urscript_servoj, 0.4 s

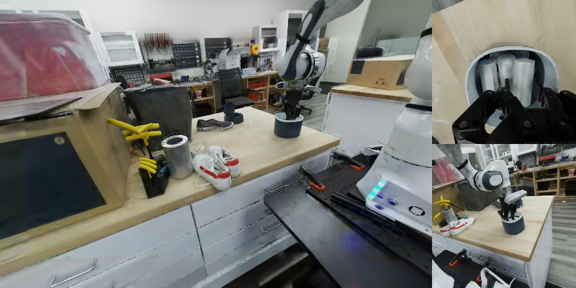R joints 2 11 -15 -140 5 150 -88, 473 -116 83, 0 -1 -100, -93 36 0, 43. Camera -99 557 407, 82 -32 -47, -41 -91 -9
servoj([0.0376, 0.1965, -0.2647, -2.4378, 0.0944, 2.6212, -1.5358])
rq_move(130)

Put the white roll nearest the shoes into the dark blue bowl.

servoj([0.0491, 0.0362, -0.2761, -2.4188, 0.0113, 2.4484, -1.4658])
rq_move(129)
